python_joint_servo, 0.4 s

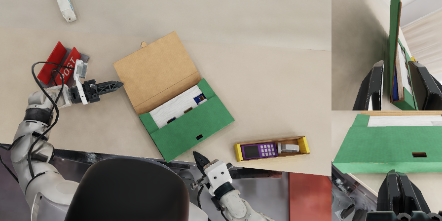R joints 9 -77 55 -33 30 -23 -21, 168 -90 33, 67 63 -40, 68 -73 0, 0. L joints -36 54 -24 40 -77 43 -63, 321 161 59, 49 -86 -14, -37 -34 87, 28. Camera 83 -21 684, 29 6 -96, 19 -98 0
right.servo_j([0.164, -1.335, 0.963, -0.579, 0.532, -0.409, -0.363])
right.gripper.move(0.000)
left.servo_j([-0.631, 0.937, -0.423, 0.695, -1.337, 0.759, -1.098])
left.gripper.move(0.028)

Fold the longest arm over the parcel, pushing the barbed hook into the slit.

right.servo_j([0.125, -1.293, 0.964, -0.611, 0.542, -0.319, -0.394])
left.servo_j([-0.657, 0.887, -0.429, 0.694, -1.348, 0.768, -1.029])
left.gripper.move(0.011)
